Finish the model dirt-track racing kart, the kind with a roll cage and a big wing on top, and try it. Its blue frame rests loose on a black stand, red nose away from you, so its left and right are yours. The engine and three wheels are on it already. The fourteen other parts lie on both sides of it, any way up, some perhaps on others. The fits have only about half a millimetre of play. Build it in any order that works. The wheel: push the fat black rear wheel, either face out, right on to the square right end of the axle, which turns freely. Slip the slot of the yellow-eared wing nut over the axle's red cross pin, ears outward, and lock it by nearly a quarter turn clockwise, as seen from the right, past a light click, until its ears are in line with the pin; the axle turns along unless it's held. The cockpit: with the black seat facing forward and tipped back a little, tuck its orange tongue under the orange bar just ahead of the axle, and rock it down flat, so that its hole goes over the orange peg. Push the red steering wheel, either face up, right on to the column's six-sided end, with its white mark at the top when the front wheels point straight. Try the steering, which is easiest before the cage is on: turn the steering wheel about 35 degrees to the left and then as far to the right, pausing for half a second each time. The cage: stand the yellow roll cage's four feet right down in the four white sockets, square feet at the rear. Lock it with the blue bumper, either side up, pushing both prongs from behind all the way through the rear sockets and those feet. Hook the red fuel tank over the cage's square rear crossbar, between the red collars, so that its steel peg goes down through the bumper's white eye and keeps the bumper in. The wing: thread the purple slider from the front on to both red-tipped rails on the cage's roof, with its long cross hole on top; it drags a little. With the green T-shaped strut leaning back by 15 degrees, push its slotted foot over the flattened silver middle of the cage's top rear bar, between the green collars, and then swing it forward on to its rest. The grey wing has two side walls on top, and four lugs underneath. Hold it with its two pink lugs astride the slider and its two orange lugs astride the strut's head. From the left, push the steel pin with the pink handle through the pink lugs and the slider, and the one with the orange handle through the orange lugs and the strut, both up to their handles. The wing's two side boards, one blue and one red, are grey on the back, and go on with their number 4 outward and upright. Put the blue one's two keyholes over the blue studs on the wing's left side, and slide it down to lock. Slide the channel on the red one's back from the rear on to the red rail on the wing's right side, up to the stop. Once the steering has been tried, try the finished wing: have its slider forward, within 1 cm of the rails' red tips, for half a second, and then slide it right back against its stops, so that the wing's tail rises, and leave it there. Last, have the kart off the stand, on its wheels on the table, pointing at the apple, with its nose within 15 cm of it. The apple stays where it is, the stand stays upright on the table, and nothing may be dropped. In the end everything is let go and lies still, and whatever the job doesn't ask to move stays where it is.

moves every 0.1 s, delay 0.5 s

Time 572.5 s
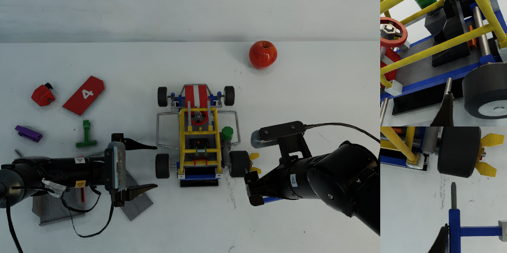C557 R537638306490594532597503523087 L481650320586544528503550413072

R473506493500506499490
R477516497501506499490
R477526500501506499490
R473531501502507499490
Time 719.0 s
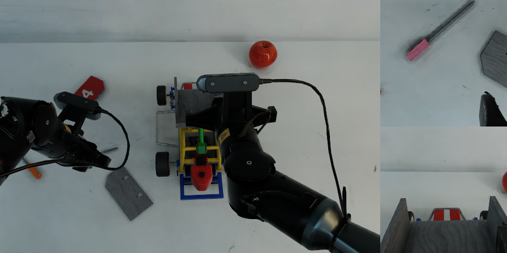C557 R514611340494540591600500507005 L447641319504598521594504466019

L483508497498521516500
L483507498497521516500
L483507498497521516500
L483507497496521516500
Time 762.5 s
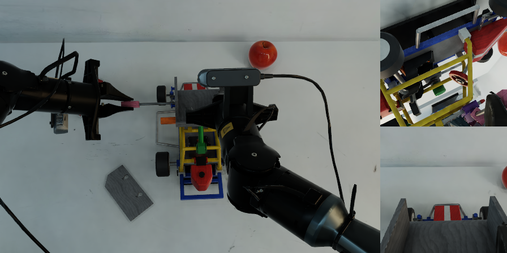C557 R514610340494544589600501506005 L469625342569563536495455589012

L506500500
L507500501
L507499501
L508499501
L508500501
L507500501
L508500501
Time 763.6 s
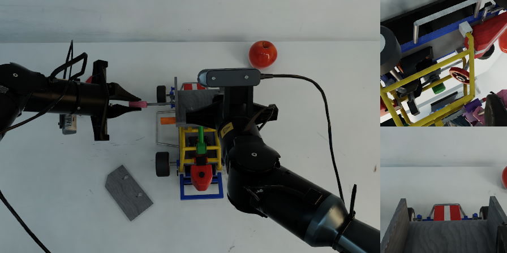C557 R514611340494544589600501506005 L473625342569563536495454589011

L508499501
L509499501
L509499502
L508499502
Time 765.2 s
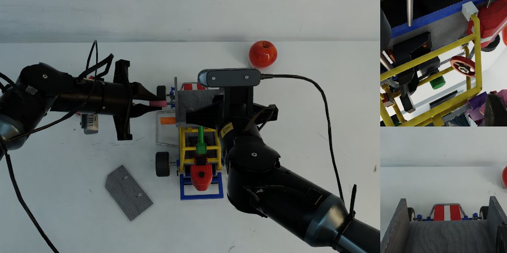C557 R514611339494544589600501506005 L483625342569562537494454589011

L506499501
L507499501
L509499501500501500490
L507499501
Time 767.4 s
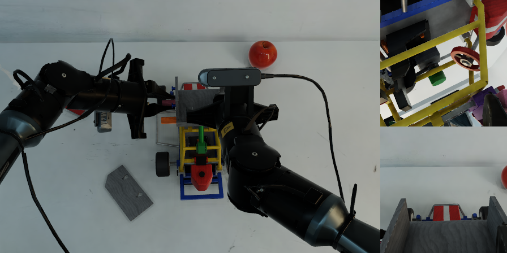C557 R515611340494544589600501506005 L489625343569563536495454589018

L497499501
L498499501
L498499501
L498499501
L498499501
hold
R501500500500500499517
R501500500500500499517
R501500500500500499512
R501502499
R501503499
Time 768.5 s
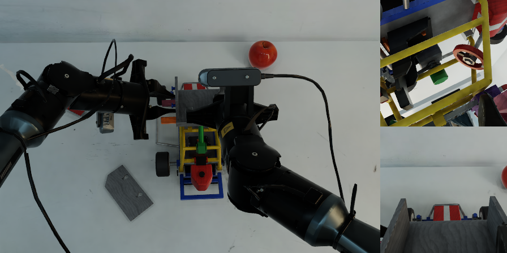C557 R515611340494544589600501506005 L490625343569563535496455589021

R501503500
R501502500
R500502500
R500502499
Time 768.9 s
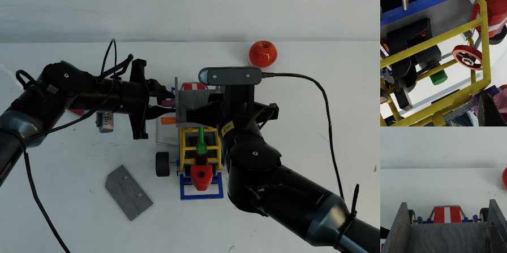C557 R514610340494544590600502506021 L490625343569563536496455589021

R500502500
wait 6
R500498494 L493494496
R500495489500500500500 L486488492
R501491480 L476482486501503504500
R502487474499500501500 L471482480500506508500
R503488477 L475487481499506508500
R502491474495496503500 L479497481499507512500
R502493469491493504500 L482507480499508517500
R499494466489489504500 L483518479498510521500
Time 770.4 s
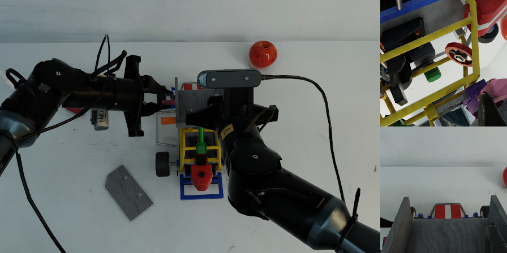C557 R514610338493544590600501507021 L487622343569562538494453588021

R495495466489487505500 L485524479498510523500
R492495466489486506500 L488529479497510523508
R491494466489485506500 L489532479497510523508
R491492466490485507500 L489536479496511523518
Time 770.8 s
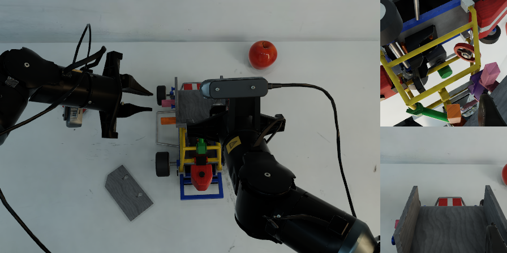C557 R515606330491546588600502509021 L478617337564569534506452588021

R490491466491485507500 L488538479496511523515
R491490467492485508500 L488538479496512523521
R491489468492485508500 L488539480496512523515
R490487468493485509500 L488539482497513522521
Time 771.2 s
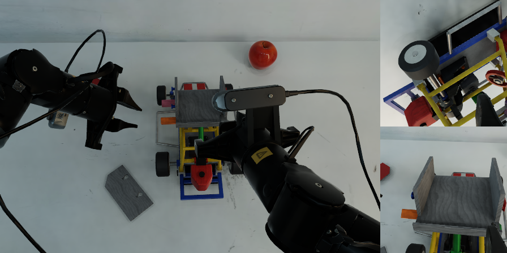C557 R515604319478556580597508522021 L472623332548583528525456586026

R489486468493485509500 L487540484497513522515
R490485470494486509500 L488540486497514520513
R491486474495488508500 L489538487497513518507
R493489478496490506500 L492534489497512515500
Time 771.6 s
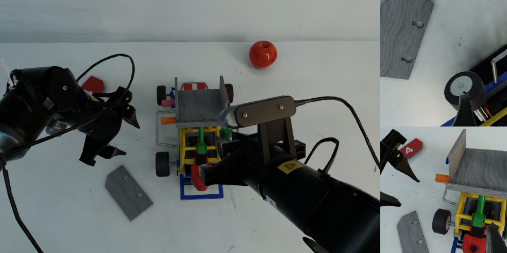C557 R512601307462562569592516537021 L468634326528594521545468583053

R495491482496492505500 L494529490497510512500
R496492486497494504500 L495525491496508509500
R497492489498495504500 L496521492496507507500
R497493492498496504500 L497519492497506505500
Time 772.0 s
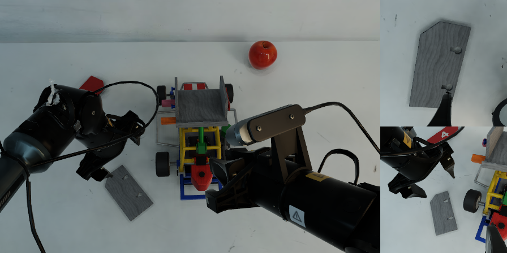C557 R509597297446562556583527549021 L463644321509598516561482577076

R497492493499497504500 L498518493497506505500
R498493494498498504500 L499517493497506505500
R498493494498498503500 L499516493497505505500
R498493494499498503500 L499517493497505505500
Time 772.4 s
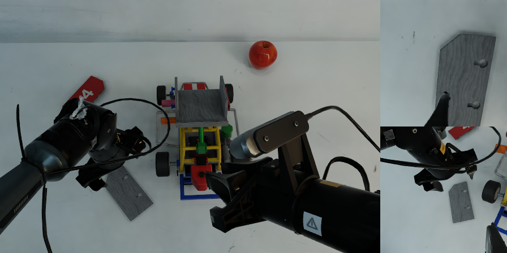C557 R508595291438562548576532556021 L461651319498599513570492571077

R498493495499498503500 L499515493497504504500
R499493497500499503500 L500512494497503503500
R499494498 L501509495498503502500
R499494499 L501509495498502501500
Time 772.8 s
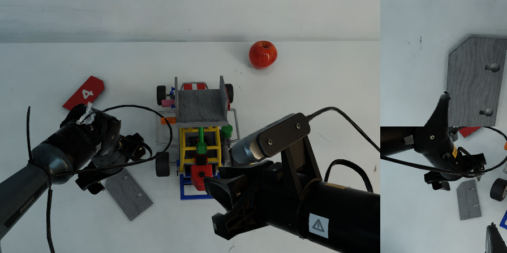C557 R507594290436561546574534558021 L460654318495599512573495569077

R499495500 L501509495498502501500
R499495499 L501508495498502501500
R499495500 L501506496498502501500
R500496500 L501504498
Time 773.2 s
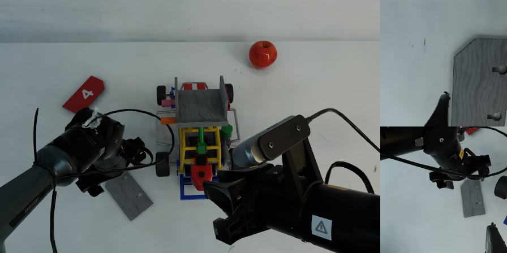C557 R507593289434561544572535560021 L459656317493599512574498567077

R500496501 L500502499
R500497501
hold
hold
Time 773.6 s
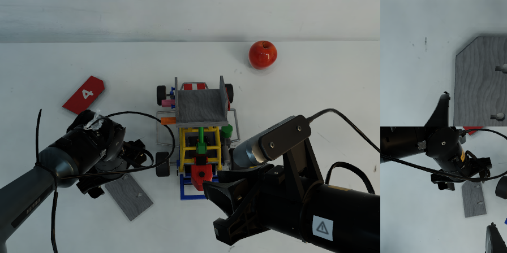C557 R507593288434561544572535559021 L459657316492599511575498566077

hold
hold
L499509501
L499516502
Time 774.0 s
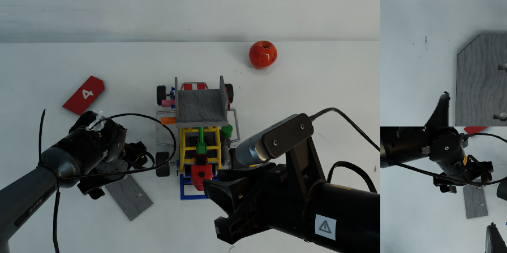C557 R507592288433560544572536559021 L460658316492599510575499566077

L499519503
L498517503
L498510503
L498508503
L498507503
L498508503
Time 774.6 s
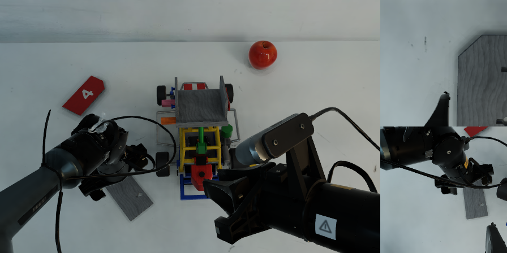C557 R507592288433560544572536559021 L460661316492599510576500565077

L497509503
L497509503
L497508503
L496504502
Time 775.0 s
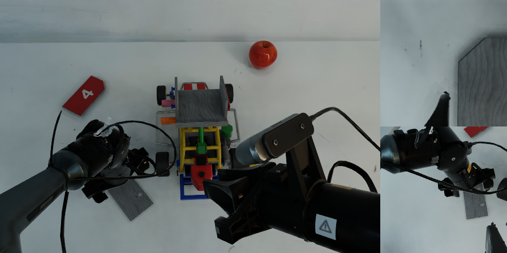C557 R507592288433560544572536559021 L460665316492599510577500564077

L496502502
L497500502
L497500502
L497500502
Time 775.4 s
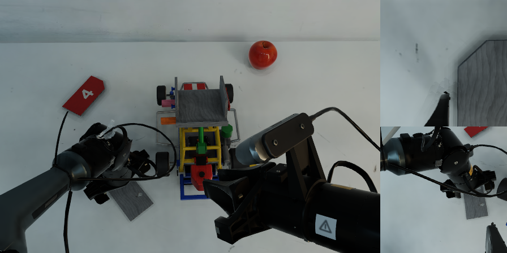C557 R507592288433560544572536559021 L460668317492599510577500564077

L497500502
L498500501
hold
L499502501
L499504501
L500505500
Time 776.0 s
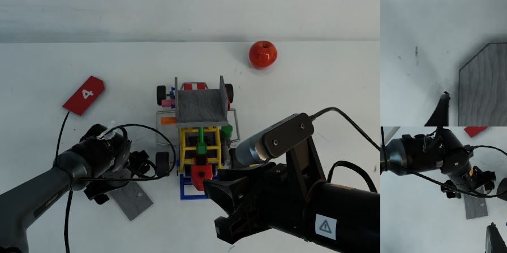C557 R507592288433560544572536559021 L459668317492599510577500564077

L500505500
L500505500
L500504500
L500500500
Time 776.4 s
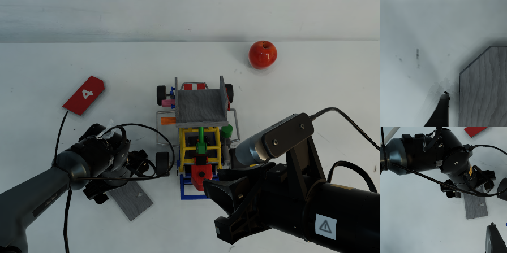C557 R507592288433560544572536559021 L459669317492599510576499565077

hold
hold
hold
L500500500500500500460
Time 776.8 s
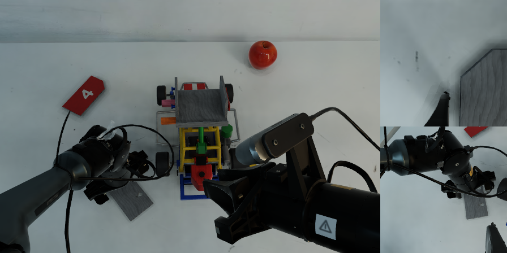C557 R507592288433560544572536559021 L459670318492599510576499565077

L500500500500500500460
L500500500500500500460
L500500500500500500460
L500500500500500500460
L500500500500500500460
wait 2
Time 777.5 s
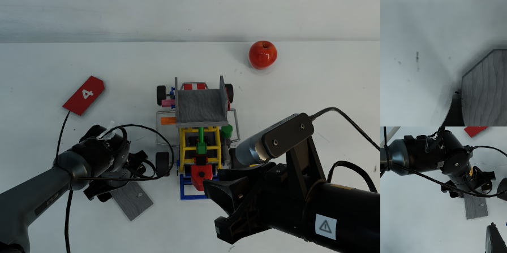C557 R507592288433560544572536559021 L459670318492599510576500565061

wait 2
L500492500
L500484500
L500477499
L501471500
L501476500
L501484500
L502490500
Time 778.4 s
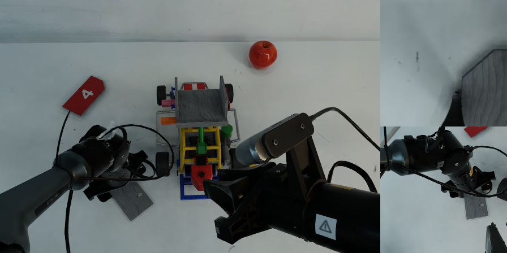C557 R507592288433560544572536559021 L459670318492599510576500565061

L502492500
L502492500
L502493500
L502494500
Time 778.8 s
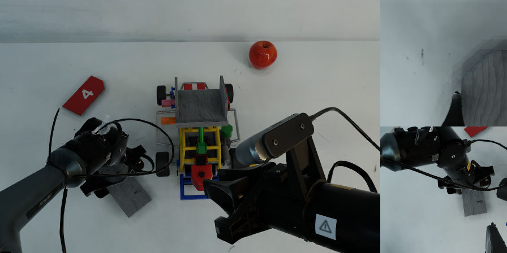C557 R507592288433560544572536559021 L458664318491599510576500565061

L502496500
L501498500
hold
hold
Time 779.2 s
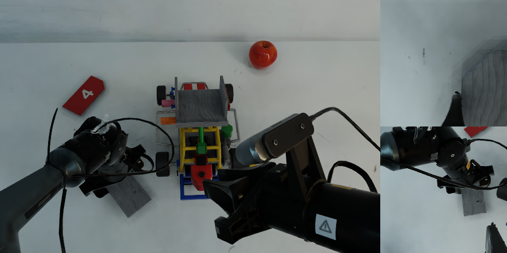C557 R507592288433560544572536559021 L458663318491599510576500565061

hold
L501485499503498495490
L502470498506495490490
L501472497506495490490
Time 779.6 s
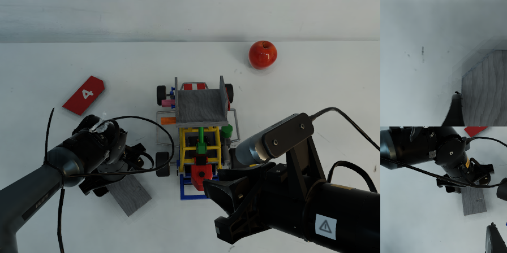C557 R507592288433560544572536559021 L459662318492599511576499565061

L504471496506494489490
L507470495507493487490
L507476497506494490490
L510473498507494488490
L513470498508493487490
L511476499507494488490
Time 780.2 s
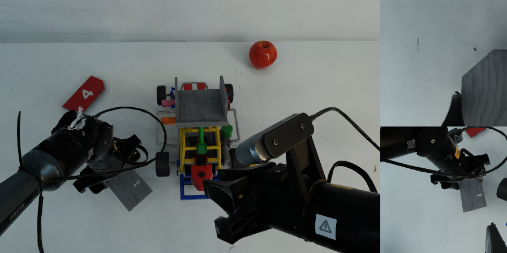C557 R507592288433560544572536559021 L460653318500599517572488568061

L513474499507494487490
L515472498508493486490
L513477498507494488490
L515474498507493487490
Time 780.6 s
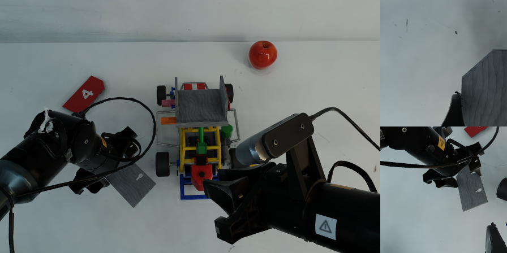C557 R507592288433560544572536559021 L463643316511596524566474571061

L517471496508493485490
L515476497506494487490
L518474496507495486490
L520472494507495484490
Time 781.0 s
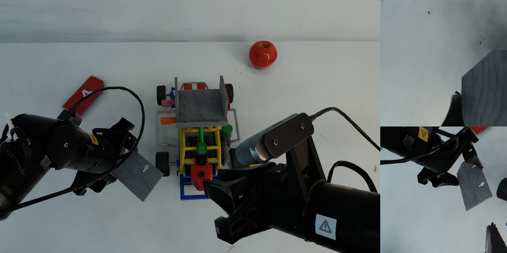C557 R507592288433560544572536559021 L467633315523591533557459571061

L517478495506495487490
L518475494506495485490
L520472493506494483490
L516478495505496487490
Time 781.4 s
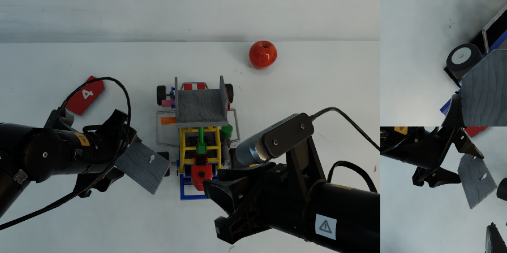C557 R507592288433560544572536559021 L472623314533584542546446571061

L517477494505495485490
L517478492505495484490
L515482494504495486490
L514483494504495486490
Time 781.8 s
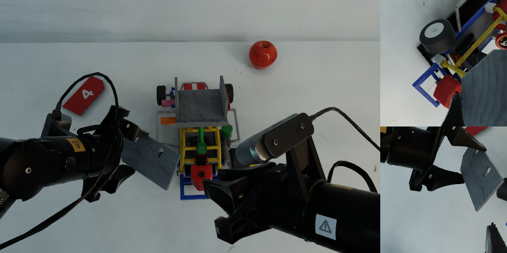C557 R507592288433560544572536559021 L477614311543575550533435569061

L513486495503496487490
L513487495503496487490
L510490496503496489490
L509493497502496490490
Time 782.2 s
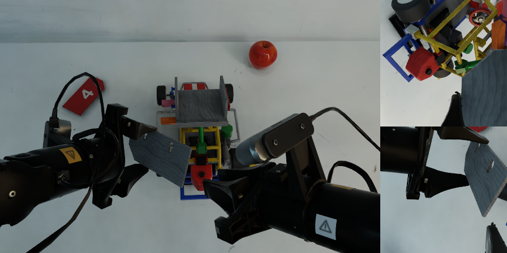C557 R507592288433560544572536559021 L483606308552565556519427566061

L508495497502496491490
L508496497502496492490
L507496497502496492490
L507496498502496492490
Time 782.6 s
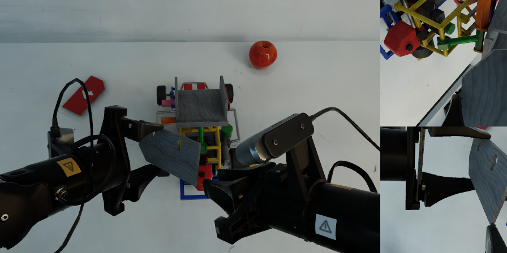C557 R507592288433560544572536559021 L487601306558555560507423564061

L505497499502497493490
L503498500501497495490
L502499501501498497490
hold
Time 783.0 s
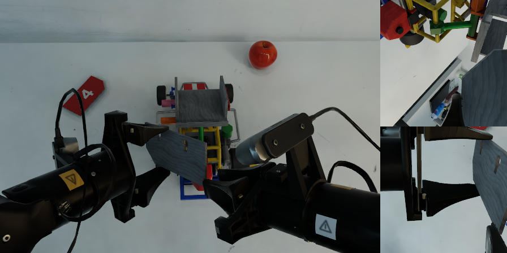C557 R507592288433560544572536559021 L490599304561549563497422563061

L500501502
L500502502
L500501502
hold
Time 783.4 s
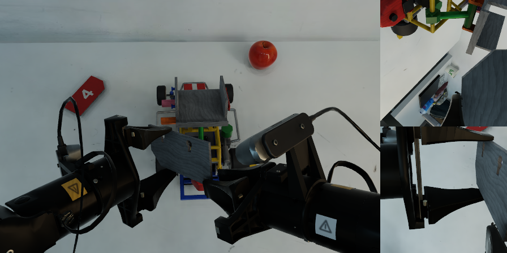C557 R507592288433560544572536559021 L491598303562544565491422562061

hold
hold
hold
hold
